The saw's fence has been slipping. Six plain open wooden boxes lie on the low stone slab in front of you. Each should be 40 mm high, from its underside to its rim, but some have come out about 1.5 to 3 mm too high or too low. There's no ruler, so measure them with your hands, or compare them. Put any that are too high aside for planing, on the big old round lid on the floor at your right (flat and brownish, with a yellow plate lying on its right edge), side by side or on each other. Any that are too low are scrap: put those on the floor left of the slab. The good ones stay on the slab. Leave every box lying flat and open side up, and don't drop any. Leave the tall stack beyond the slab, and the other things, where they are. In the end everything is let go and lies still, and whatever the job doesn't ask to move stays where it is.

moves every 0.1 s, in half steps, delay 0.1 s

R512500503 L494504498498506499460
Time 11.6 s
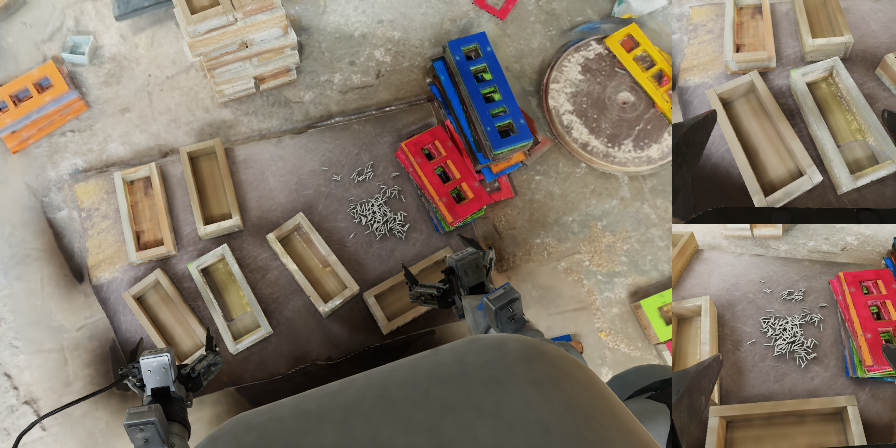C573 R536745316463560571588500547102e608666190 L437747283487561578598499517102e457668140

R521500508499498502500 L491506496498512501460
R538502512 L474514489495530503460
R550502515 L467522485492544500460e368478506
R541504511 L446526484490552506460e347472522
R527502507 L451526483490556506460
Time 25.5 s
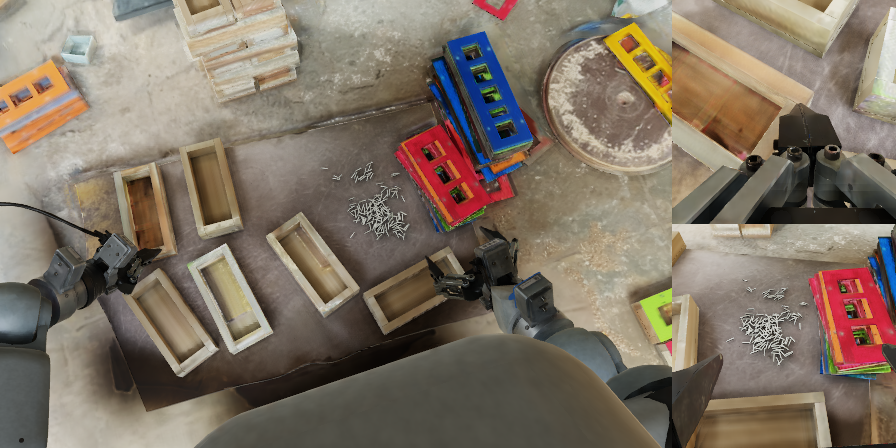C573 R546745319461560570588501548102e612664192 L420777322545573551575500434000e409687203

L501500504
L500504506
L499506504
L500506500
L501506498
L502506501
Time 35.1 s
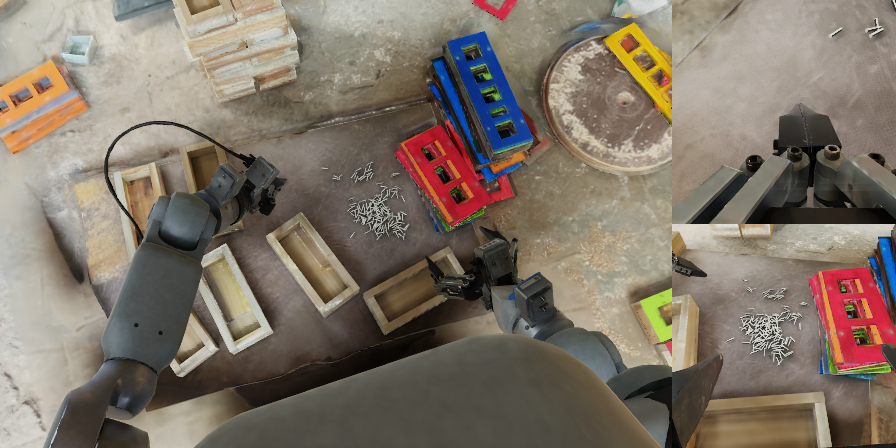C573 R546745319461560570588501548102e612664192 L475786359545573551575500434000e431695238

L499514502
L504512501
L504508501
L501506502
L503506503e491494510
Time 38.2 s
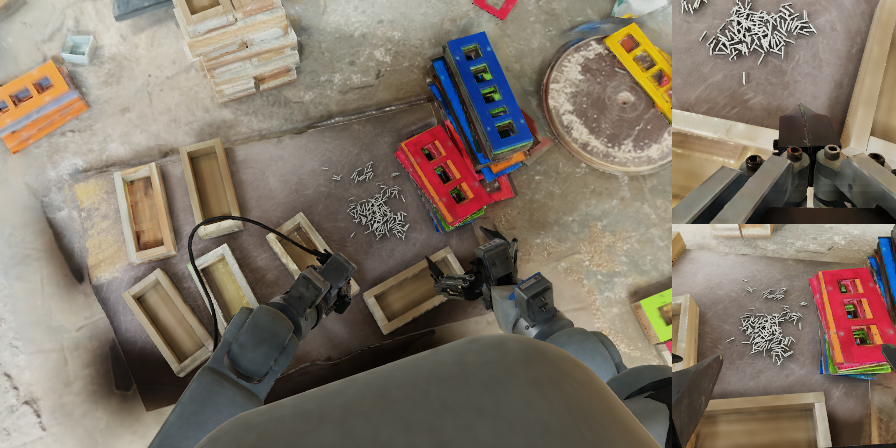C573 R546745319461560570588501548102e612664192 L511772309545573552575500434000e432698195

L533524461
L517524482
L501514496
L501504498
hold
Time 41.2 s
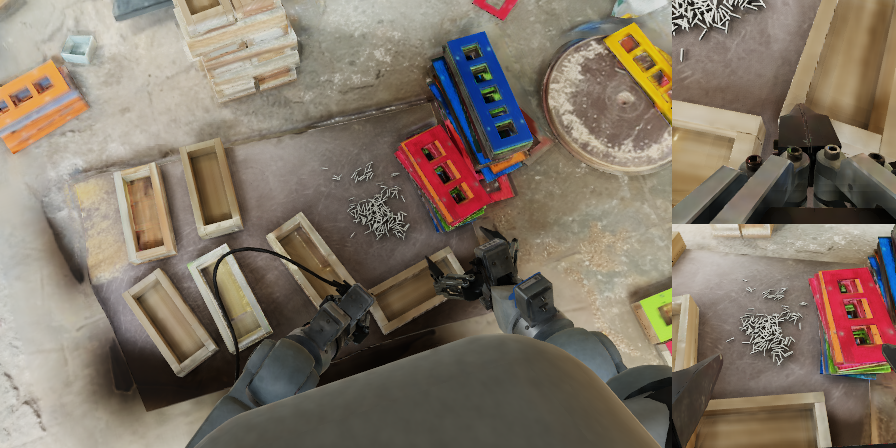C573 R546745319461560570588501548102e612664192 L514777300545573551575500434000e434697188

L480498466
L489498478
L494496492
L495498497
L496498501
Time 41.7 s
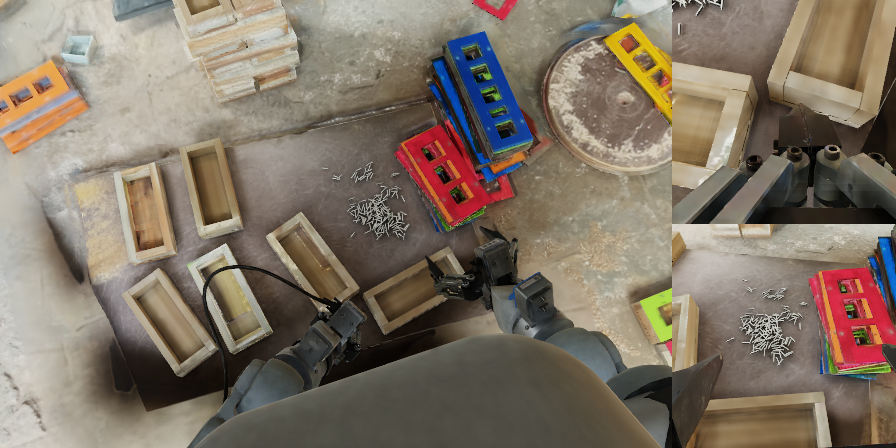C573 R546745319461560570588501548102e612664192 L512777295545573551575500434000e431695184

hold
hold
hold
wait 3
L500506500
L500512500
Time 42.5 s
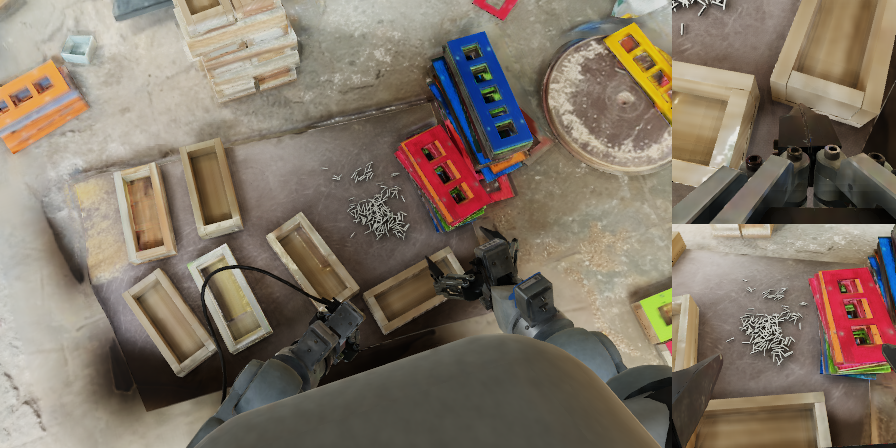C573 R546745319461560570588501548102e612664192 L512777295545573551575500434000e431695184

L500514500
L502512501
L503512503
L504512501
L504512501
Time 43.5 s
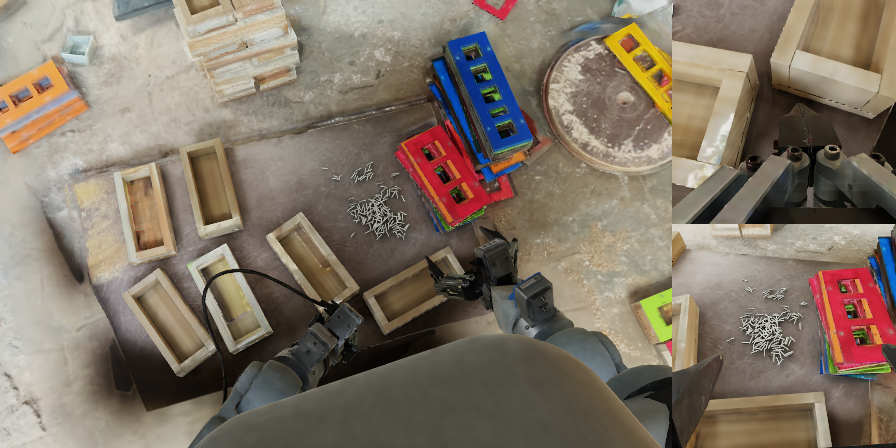C573 R546745319461560570588501548102e612664192 L511783296545573551575499434000e432696185

L504512499
L502514501
L504512501
L504514501
L504514499
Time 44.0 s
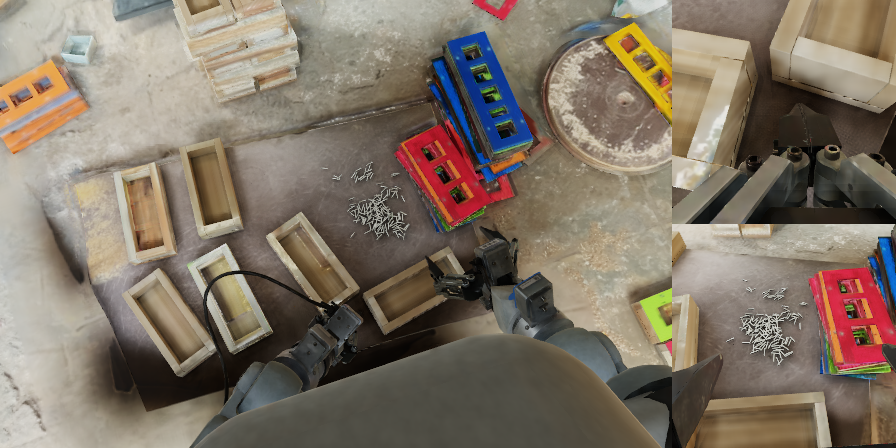C573 R546745319461560570588501548102e612664192 L511786296545573551575499434000e433696185

L502512499
L502510501
L503506503
L504506501
L506506502
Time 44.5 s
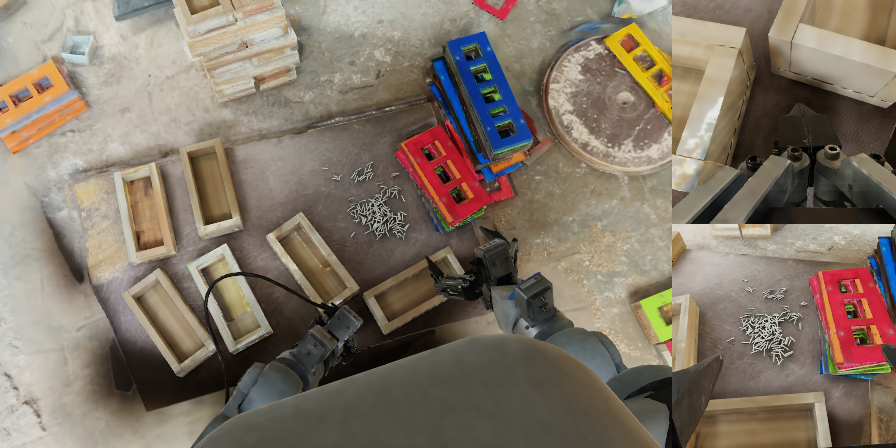C573 R546745319461560570588501548102e612664192 L511788296545573551575499434000e434696186

L500500500
L500500500
hold
hold
hold
L502502501
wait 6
L501488498
L498472499
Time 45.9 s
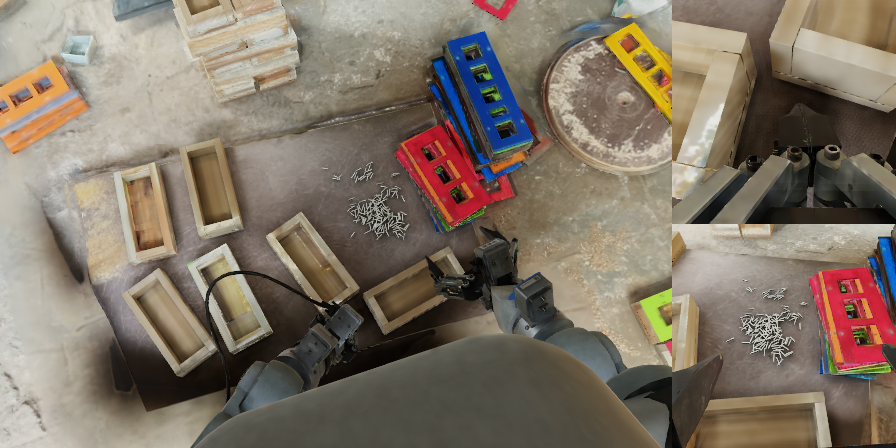C573 R546745319461560570588501548102e612664192 L512788296545573551575499434000e433696186

L485440509
L471420517
L455434529
L450460534
L460492525
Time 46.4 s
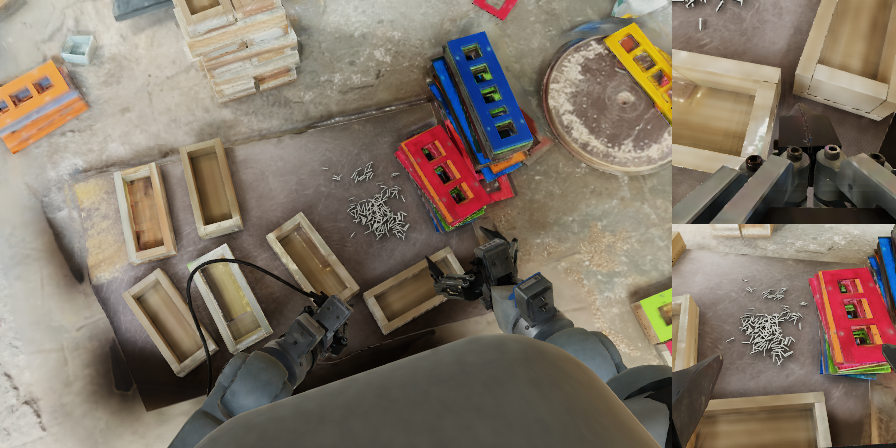C573 R546745319461560570588501548102e612664192 L504776299546573550575499434000e428694185

L479508515
L493510502
L497502503
L501496504
L501496504
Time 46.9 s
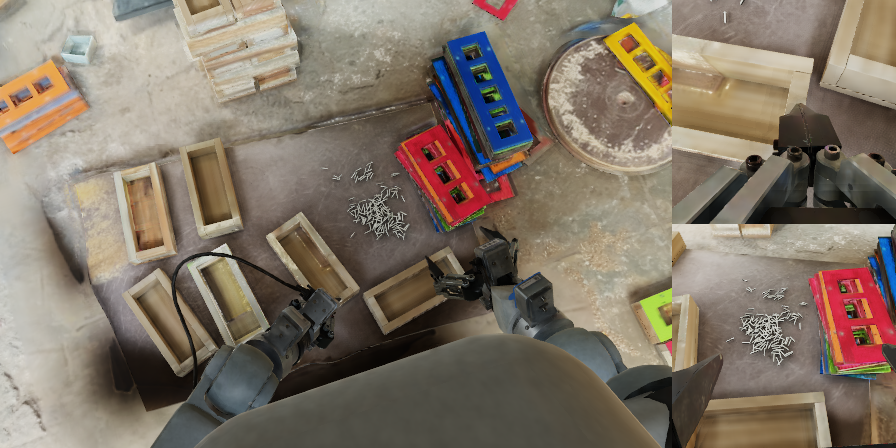C573 R546745319461560570588501548102e612664192 L502777301545573551575499434000e426694186

L501496504
L499496504
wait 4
L500502500
L500506500
L500510500
L501510498
L502508499
L502508499
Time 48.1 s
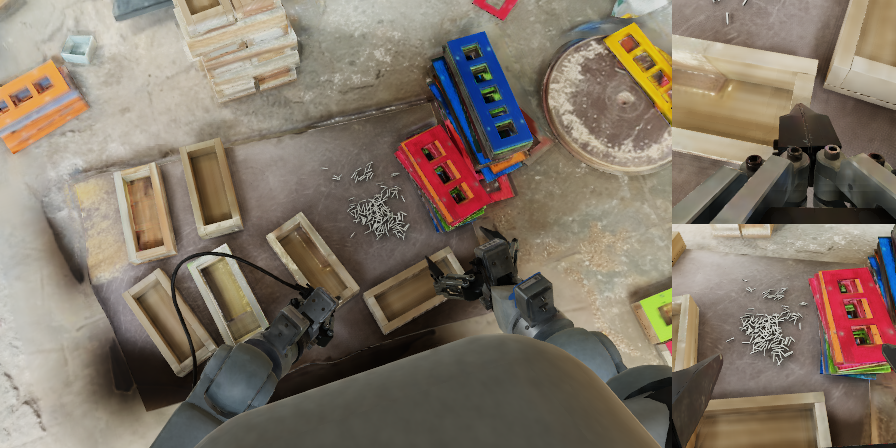C573 R546745319461560570588501548102e612664192 L501778301545573551575500434000e426694187

L502508499
L500500500
hold
hold
hold
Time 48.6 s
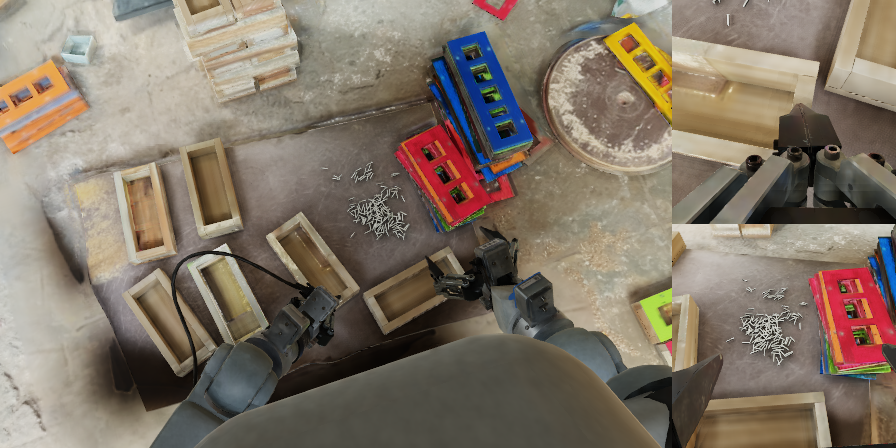C573 R546745319461560570588501548102e612664192 L502778302545573551575500434000e426694187

L501502498
L500504500
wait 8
L498486499500498500540
L496468501502498501540
L467450516499490502540
L437442529497480503540
L402458549497470505540
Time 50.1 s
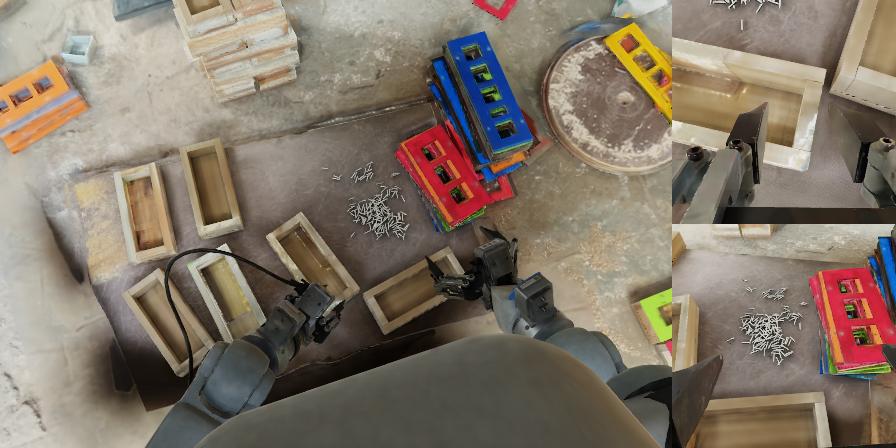C573 R546745319461560570588501548102e612664192 L495770304540575553580500440052e426693186

L384482554493464504540
L373496559493462504533
L373498559493462504520
L368500560490462506509
L366500560490462506500e379456588
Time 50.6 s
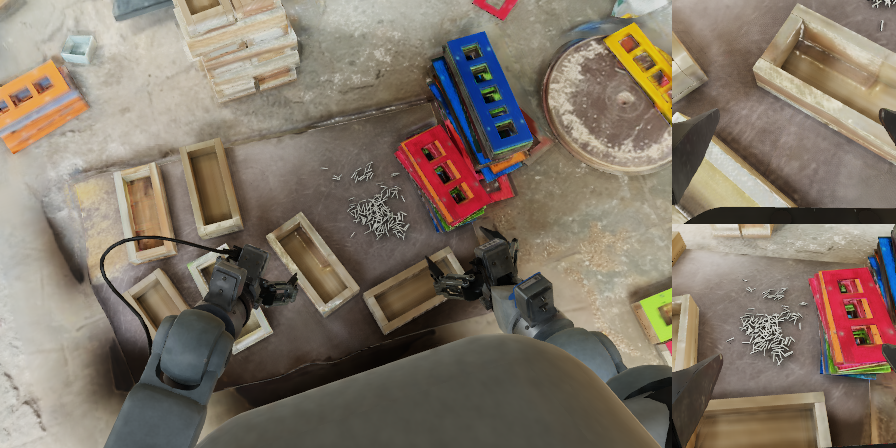C573 R546745319461560570588501548102e612664192 L462768320518580557596498474100e421692192

L356504559488462507500e403456586
L364502561490464508500
L370500561491464504500
L369502556489464501500e463474569
L365502555489464503500e465472571
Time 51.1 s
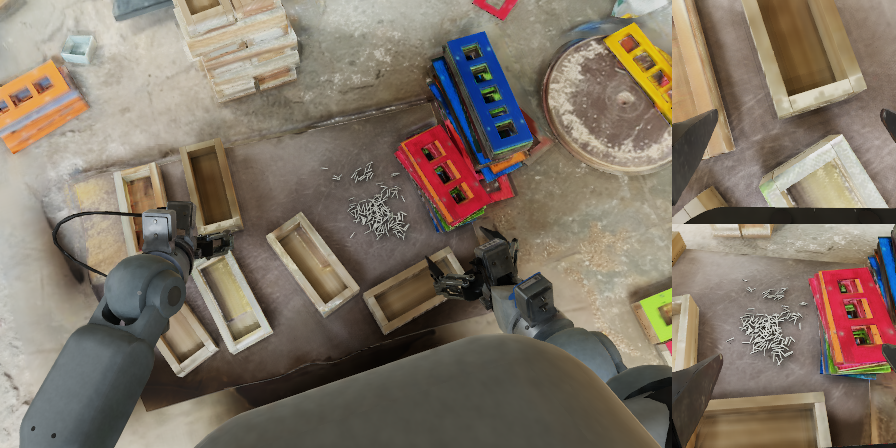C573 R546745319461560570588501548102e612664192 L432769333500586551600498504100e407686209

L365502557489464503500
L395518545492470500500
L420534535494478500500
L457538515496488499500e490486537
L480530507500494500500e479476525
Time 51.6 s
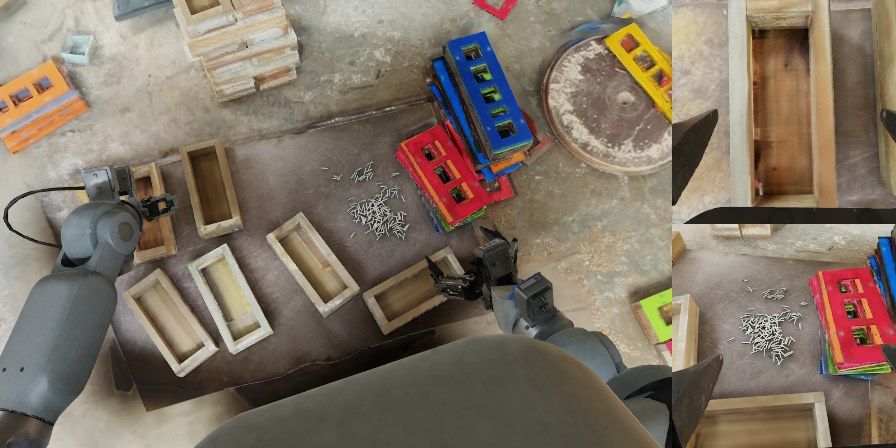C573 R546745319461560570588501548102e612664192 L410774343489589544596499527100e404683222

L488518497
L497506497
L496498499
L496500499
L496500499
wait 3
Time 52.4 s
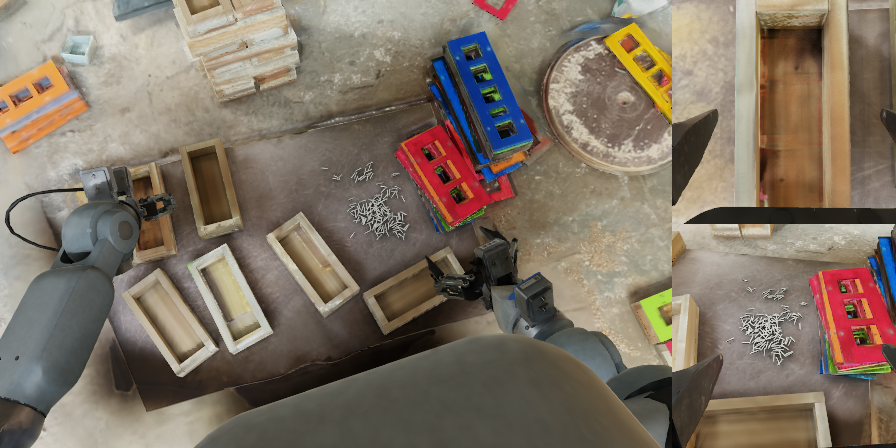C573 R546745319461560570588501548102e612664192 L409776343488589544596500527100e402681225

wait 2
L498514501
L495526503
L498542501
L501550502e499492527
L502542499e495488526
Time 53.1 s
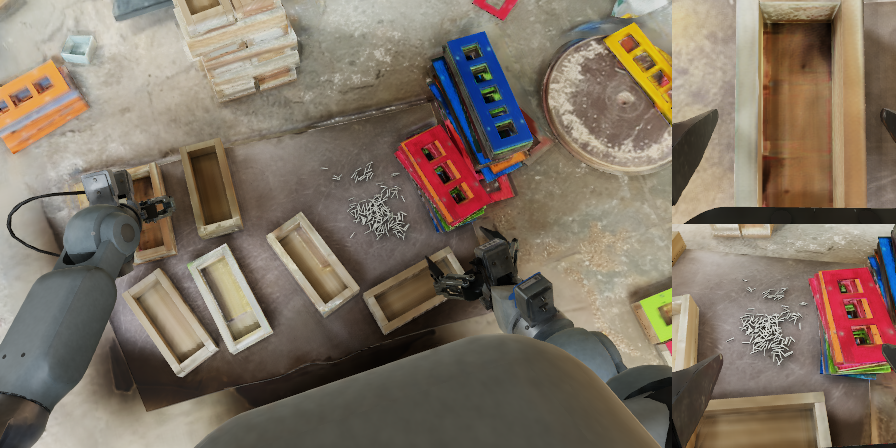C573 R546745319461560570588501548102e612664192 L408784344488589544596499528100e403681227

L497524497
L498510499498500499466
L503504503500500500466
L505500503500500500475
L504500501500500500485
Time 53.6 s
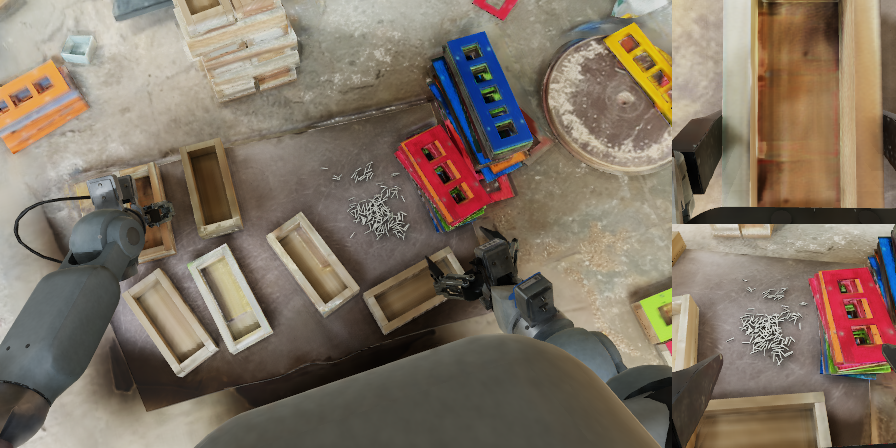C573 R546745319461560570588501548102e612664192 L407787343487589544596500528083e402680230

L504500501500500500485
L504500501500500500485
hold
hold
hold
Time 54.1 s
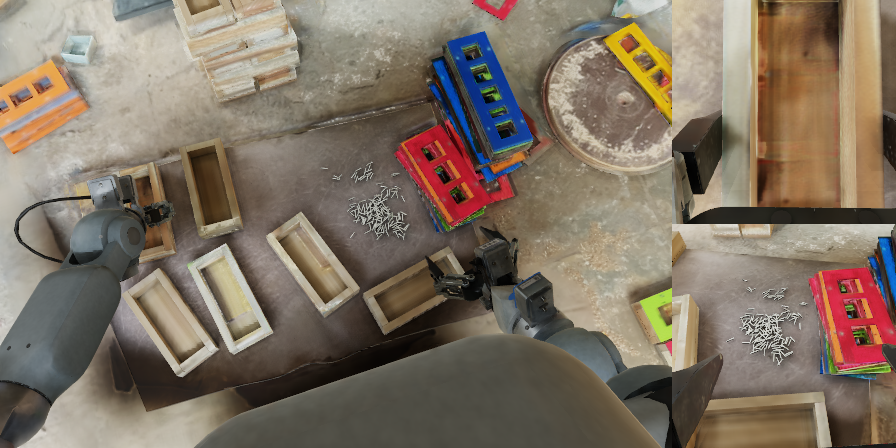C573 R546745319461560570588501548102e612665193 L407787343487589544596500528083e401679229

hold
R484504500498498499500 L502484499
R468508498497498497500 L501468498
R429516496493494496500 L481436487
R396522495491492496500 L468412471e442448460
R372522497489490495500 L447418442e430432438
R365528493487490494500 L438434423
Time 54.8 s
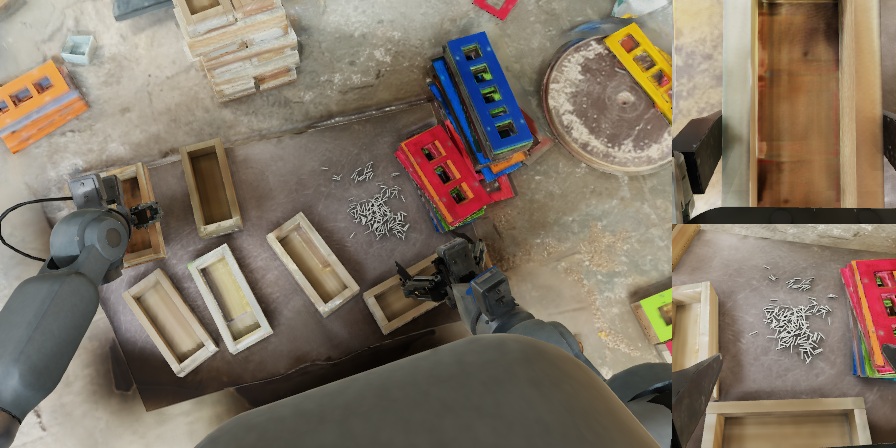C573 R524752317462568562585499553102e604677201 L400771334487589543596500528083e393670218

R363532495489490495500 L429468400500498500490
R365540493489490495500e443574574 L428484398
R377556494489490495500e450566580 L425496393
R388568493489490493500 L419500392
R422576492491494496500 L419506392499498502490
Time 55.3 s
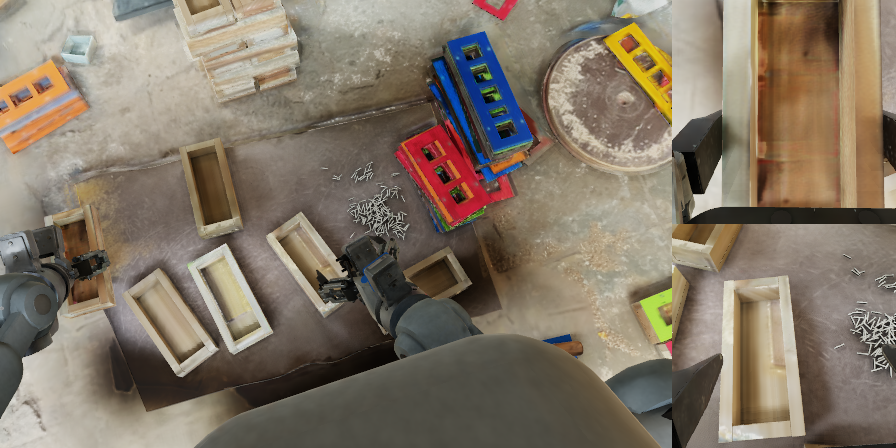C573 R496763316461576553581500559102e593692214 L384768310488589544596499529083e383655201

R452574495495496497500e480526553 L417510391
R482560497e508512550 L424530395498496501490
R492538498 L423546399
R499520498 L439574418
R501508498e518500525 L444592431
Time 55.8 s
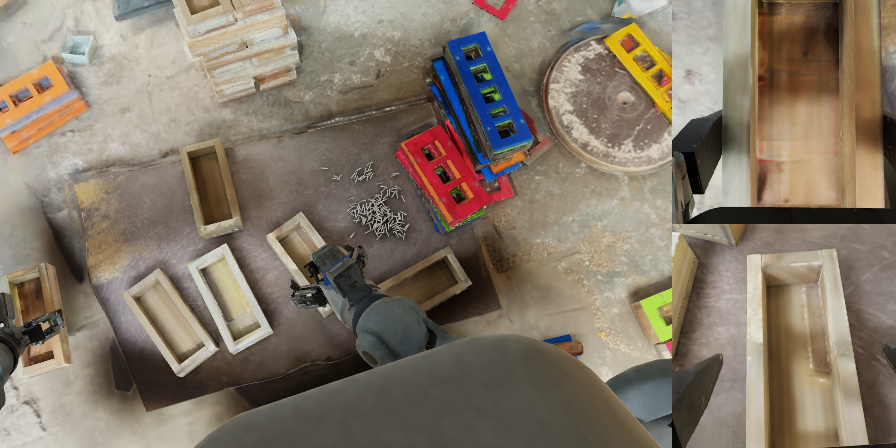C573 R490775315462577550580501560102e589697223 L365780285487589544595499531083e381647192

Re524500533 L468592458
L476582473
R496500499 L484554492
L485532494
Re517498523 L485510500
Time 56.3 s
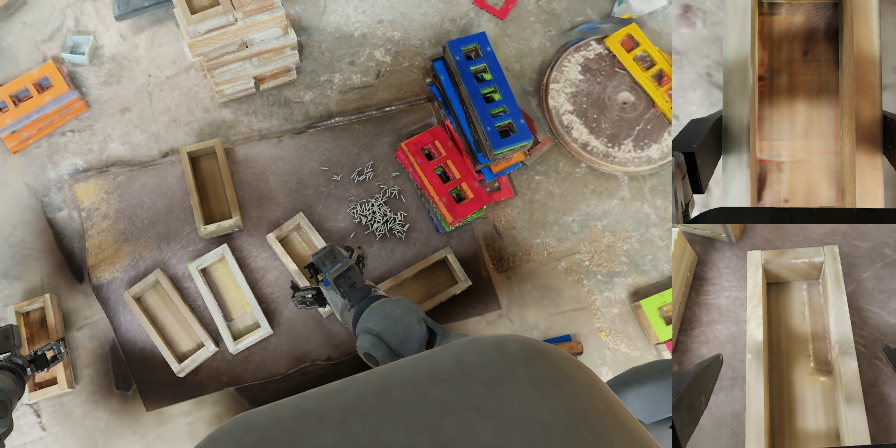C573 R490776315462577550580501560102e591697227 L363796280486589543595500531083e384655194

Re517498523 L490502499
L493498502
L495496503
L496496501
L496496501
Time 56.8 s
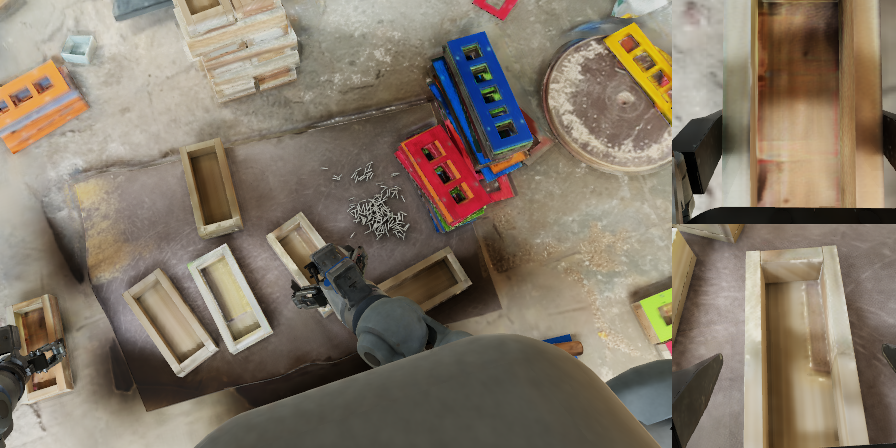C573 R490775315461577550580500560102e592697229 L362796281486589543595500531083e384656194

L496498501
L496498501
L496498499
hold
hold
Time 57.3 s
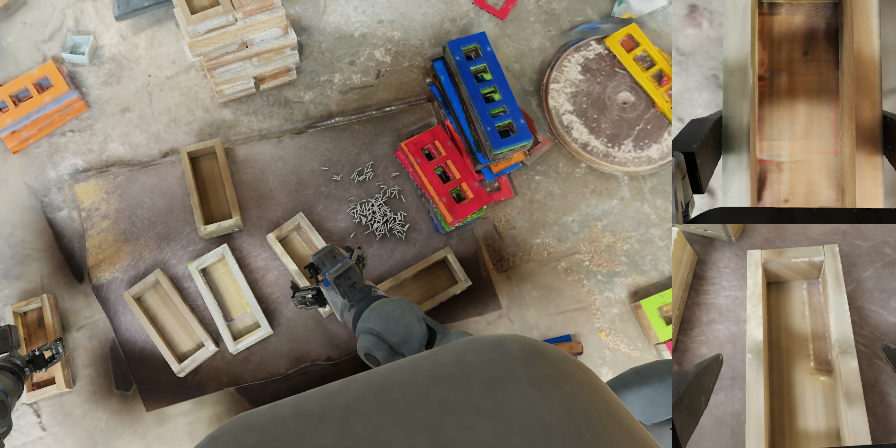C573 R490776316462577550580500560102e592697229 L362796281486589543595500531083e384656194

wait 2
L500504500
L500506500
L502510501
L503510503
L503508503
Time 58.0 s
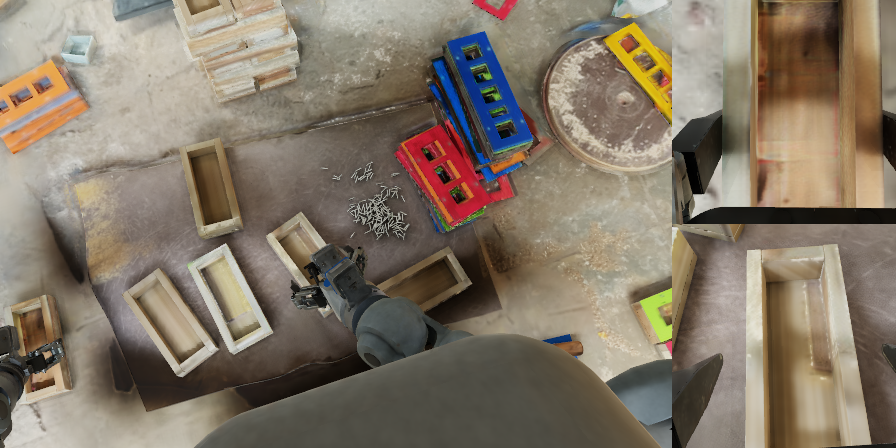C573 R490776316462577550580500560102e592697229 L362797280486589543595500531083e385657195

L501508502
L501508502
L502510501
L501508502
L502510501
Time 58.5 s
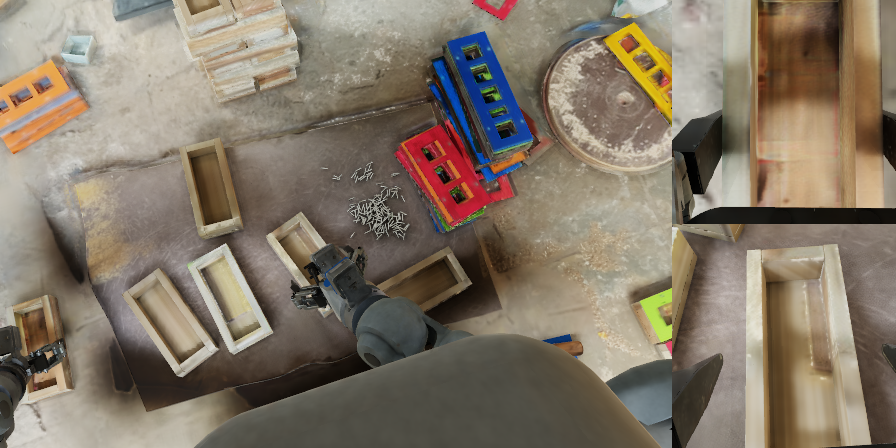C573 R490776316462577550580500560102e592697229 L361798281486589543595500531083e385658195

L500500500
hold
hold
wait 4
R500514500 L500500500500500500519
R500528500 L500500500500500500519
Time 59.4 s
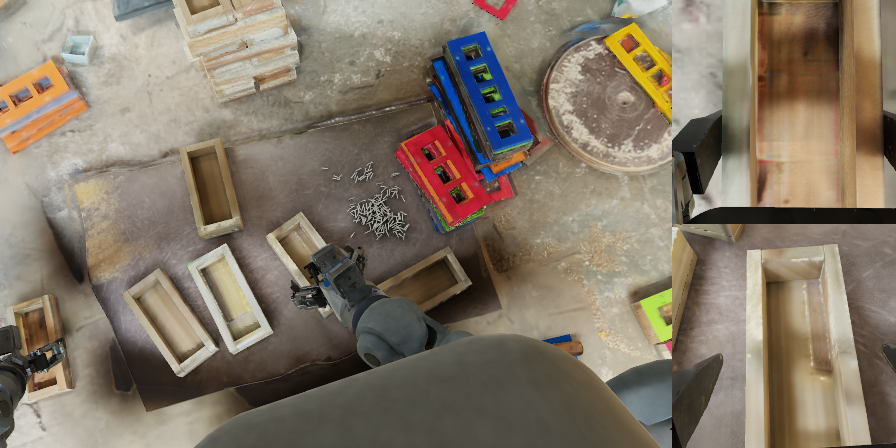C573 R490777316462577551580500560102e593697231 L361798281486589543595500531090e385658195

R501542496e504502524 L500500500500500500516
R499548496e504504530 L500500500500500500505
R502540499 L500484500
R501528496 L500468500
R499512498500500500465 L505434489
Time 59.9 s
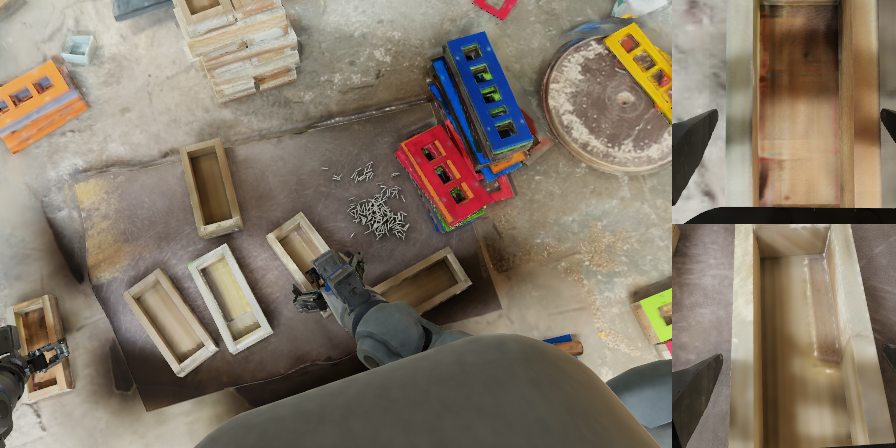C573 R490786315462577551580500560097e593697235 L361793280485589543595500532101e383652193

R497502497500500500465e508498517 L514410477
R496498499500500500475e511498522 L520420464
R498498501500498500487 L532440459
R498498501499498502487 L529466462
R498498499499498502487 L519482474
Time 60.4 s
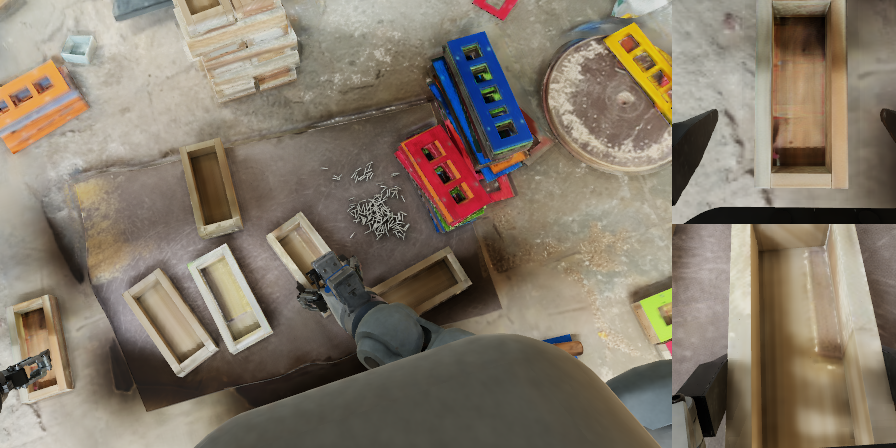C573 R490786315461577550579501561081e594697237 L363778272485589543595501532101e379638187

L514496487
L505500495
hold
hold
hold
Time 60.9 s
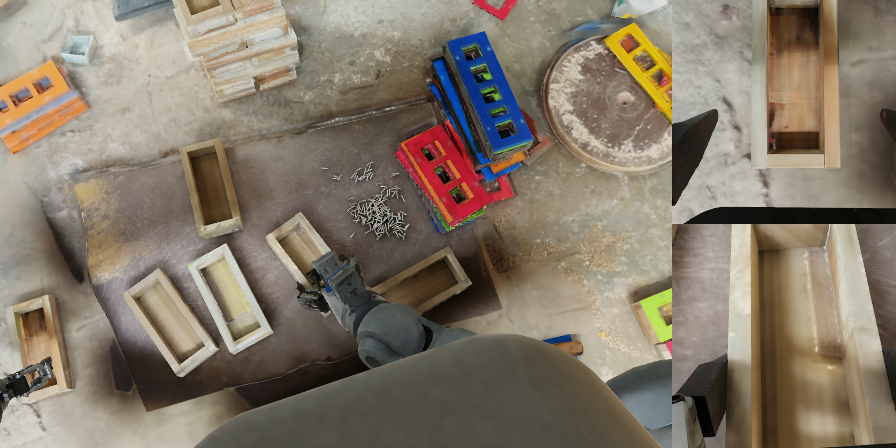C573 R490786315461577550579501561081e595697237 L365777270486589543595500531101e379635186

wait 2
R498482501
R499464502
R512426509500504500490
R526396517
R548392538504508501490e553474512
R571404552504512501490e563468521
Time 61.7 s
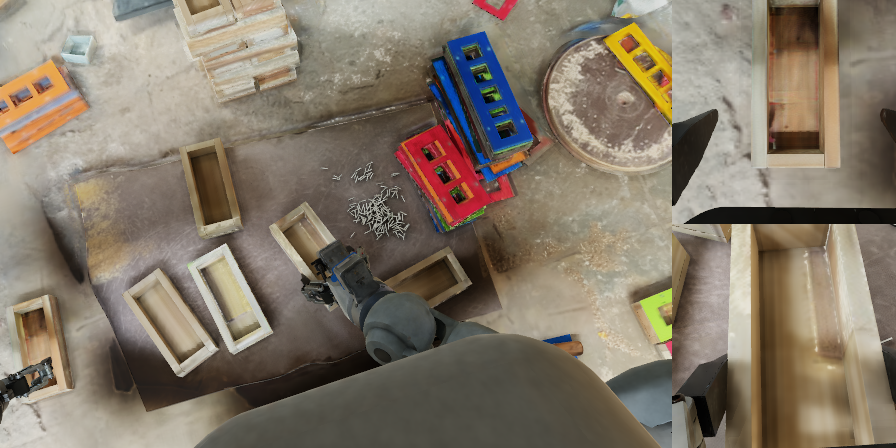C573 R496768318463578551582501558081e601693236 L365777270486589543595500531101e379635186

R597438565502514501490
R609458574502518501490
R621482575501518498490
R619492575500518500490e567448534
R625496577502518499490e568444541
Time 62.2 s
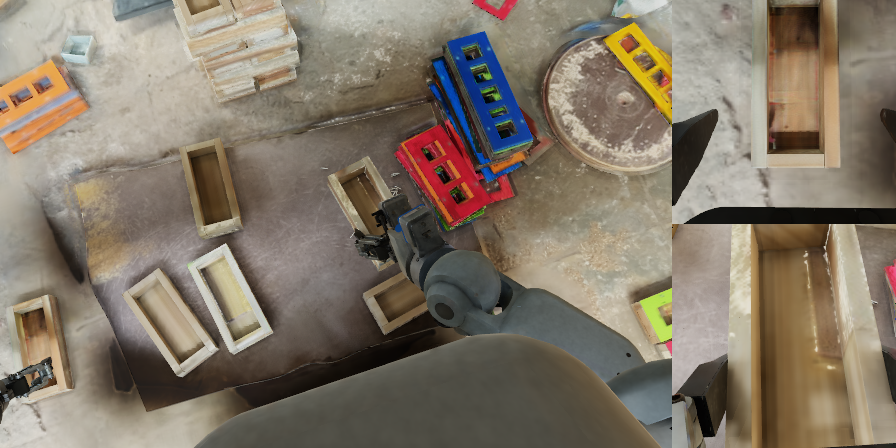C573 R522759335470578555589503545081e615684240 L365777270486589543595500531101e379635186

R630498580503518497490
R625500575501518498490
R629502576501518498490
R628500578501520498490e539454531
R631502576501520496490e536454534
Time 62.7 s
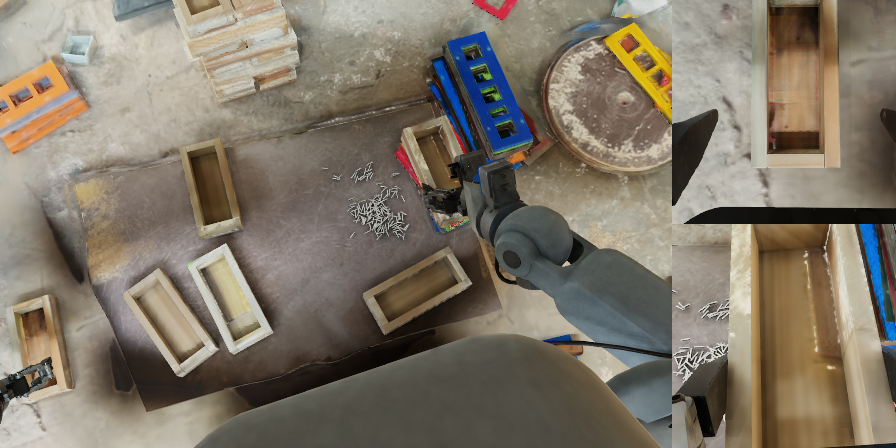C573 R553758354479577560595502531081e627673246 L365777270486589543595500531101e379635186

R630498580501518496490
R628500578501518498490
R632498581501520498490
R630498578501520498490
R630498578501520498490e511478536
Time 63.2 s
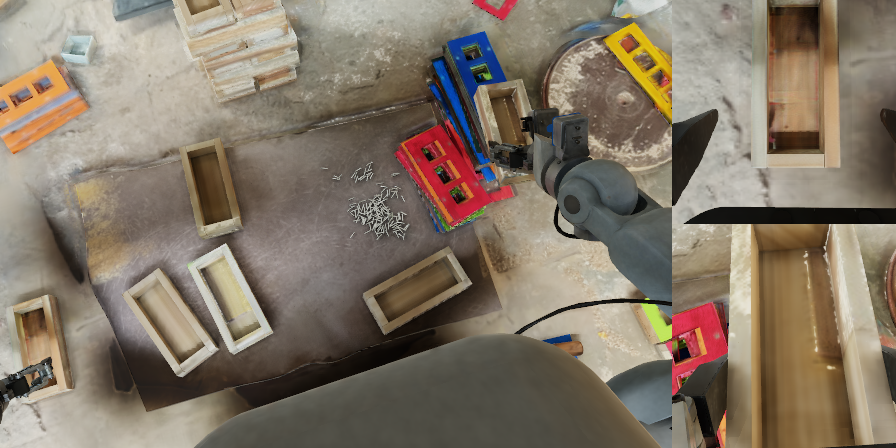C573 R583758373489577562599502516081e632666253 L365777270486589543595500531101e379635186

R633498577501520498490e508478539
R635498577501520496490
R631502574499520498490
R628518571499520498490
R627534569501520498490
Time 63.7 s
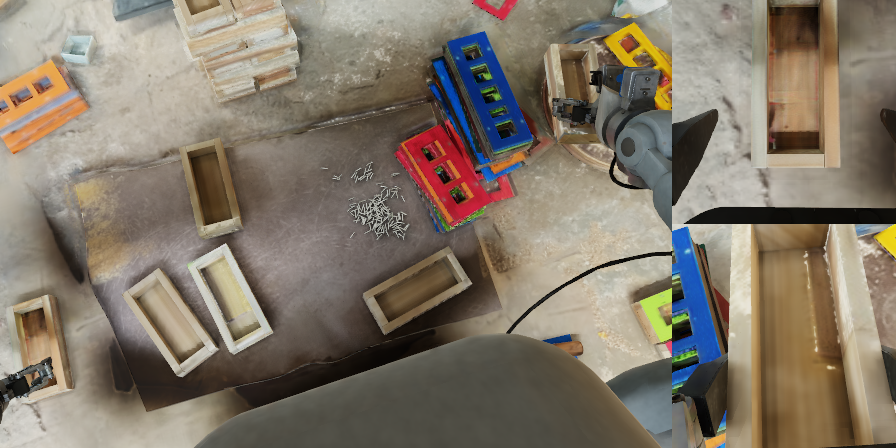C573 R617759394501577564600501498081e629666265 L365777270486589543595500531101e379635186

R601572549498516499490
R583594539498514499490
R555600521498510499490
R537594508498506499490
R521568499
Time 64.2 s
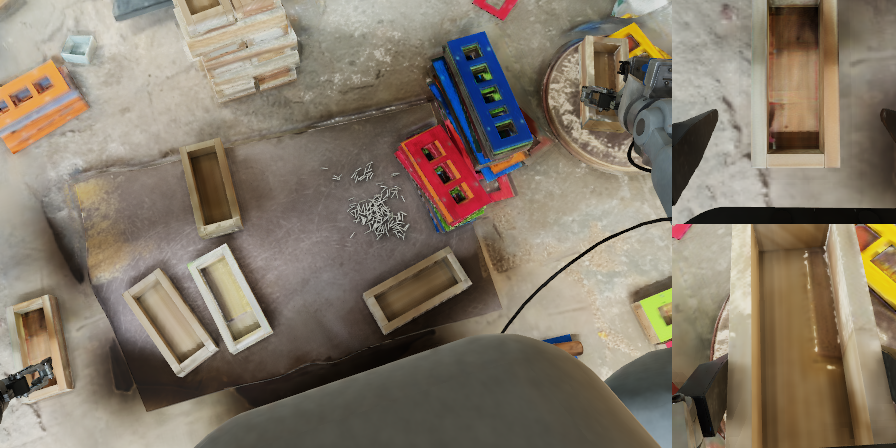C573 R630779402505577564600501491081e619673276 L365777270486589543595500531101e379635186

R516546494
R511520497
R505508497
hold
hold
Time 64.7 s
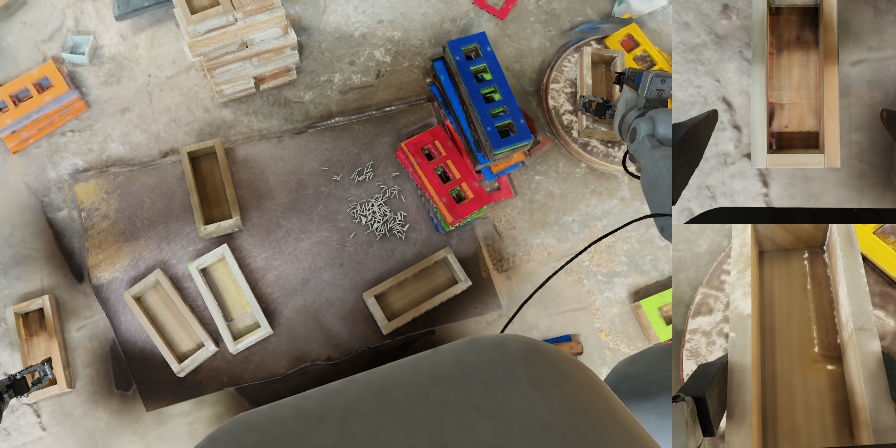C573 R631783402506577563600501490081e615675279 L365777270486589543595500531101e379635186

R502502499
R501502498
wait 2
R501504498
R501508498
R500508500
R499506502
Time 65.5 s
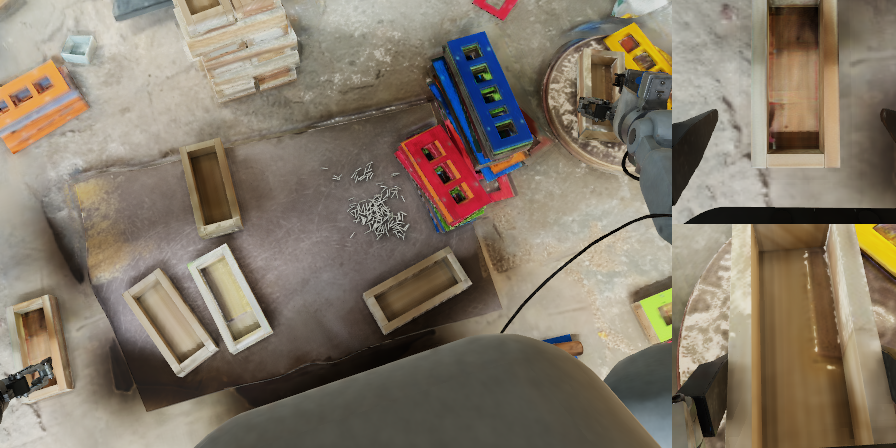C573 R631784402505577563600501490081e614676280 L365777270486589543595500531101e379635186

R501506502
R502508501
R500508500
R500508500
R500500500
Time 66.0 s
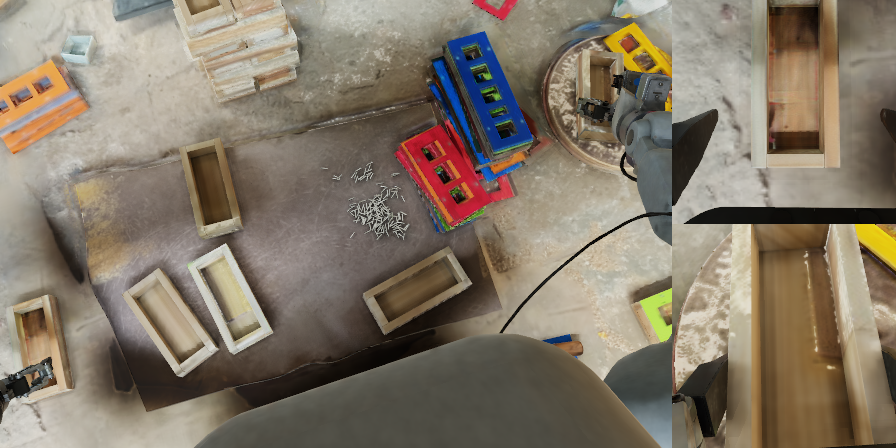C573 R631785402506577563600501490081e613676281 L365777270486589543595500531101e379635186

R500500500
hold
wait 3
R500500500500500500521
R500500500500500500521
R500500500500500500517
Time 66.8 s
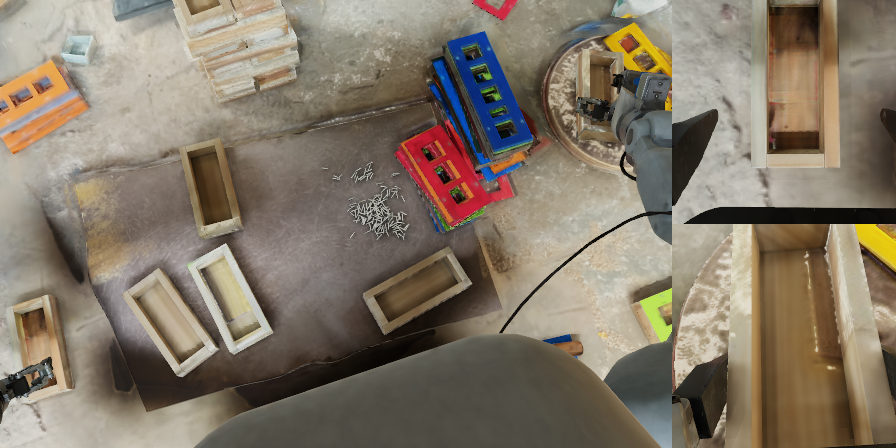C573 R631785402506577563600501490096e613676280 L365777270486589543595500531101e379635186

R500500500500500500505
R501484498
R501466498
R489424495502496501500
R472394488502490501500
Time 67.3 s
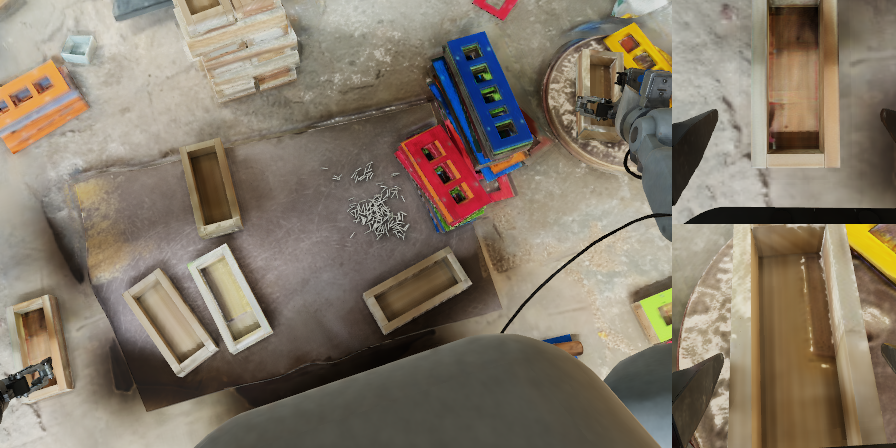C573 R631779401506578562600501490101e619672276 L365777270486589543595500531101e379635186

R439396471502478499460
R412412456502470501460
R387450433498464501460
R381470427498460499465
R373492419498456501477
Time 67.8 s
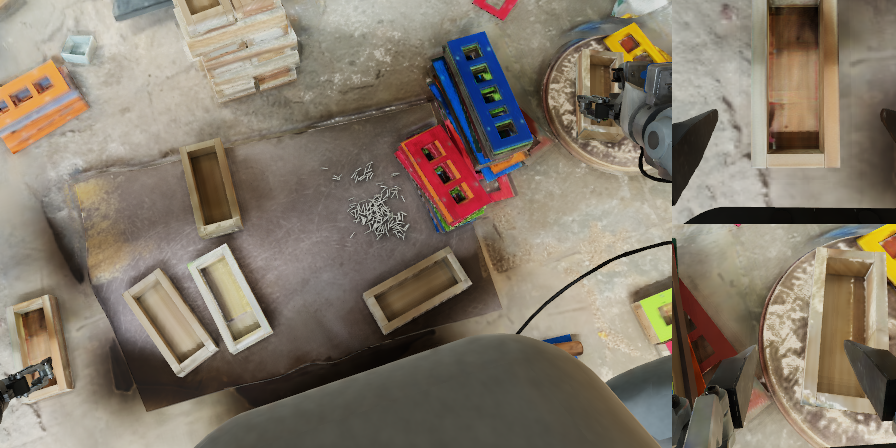C573 R612761388490578562599500515049e634660264 L365777270486589543595500531101e379635186

R377500418498456499488
R378506416498458499500
R376506415498458499500
R378506416498458499500
R378504416498458499500
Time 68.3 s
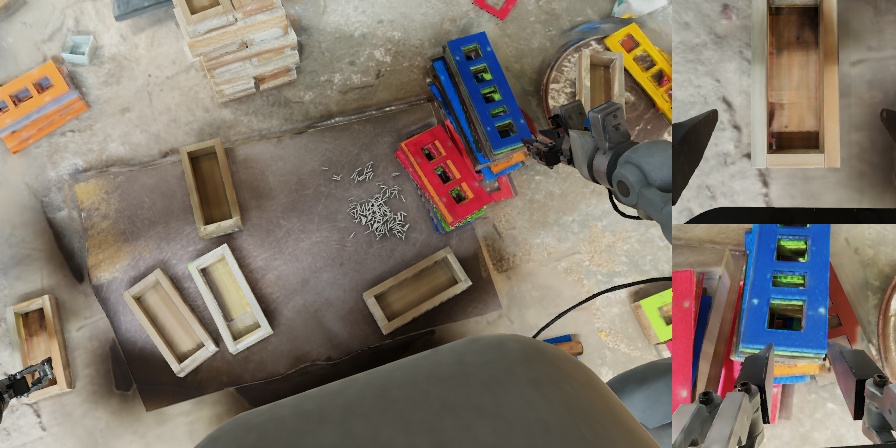C573 R581762368469579552586500551037e638653261 L365777270486589543595500531101e379635186

R379504416498458499500
R379502416498458499500
R379500418499458502500
R377500418499458502500e487526503
R377502418498460499500e482534504
